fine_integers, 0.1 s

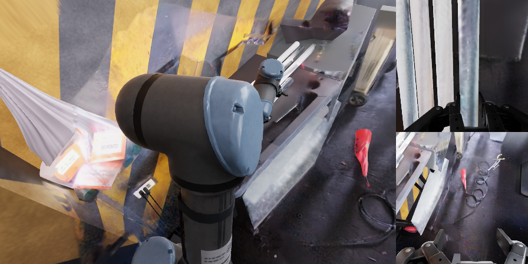R 376 -311 396, 46 -2 -89, 1 -100 3, 88. L 627 250 29, 8 27 -96, -25 -93 -28, 31. Camera 72 8 736, 44 48 -76, 49 -84 -24
37635,-31120,39603,30285,289,7434,8753,62732,25023,2923,-28381,3762,-622,3143

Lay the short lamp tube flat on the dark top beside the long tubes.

37635,-31119,39603,30285,290,7434,8760,62702,25110,2341,-28418,3776,-534,4643
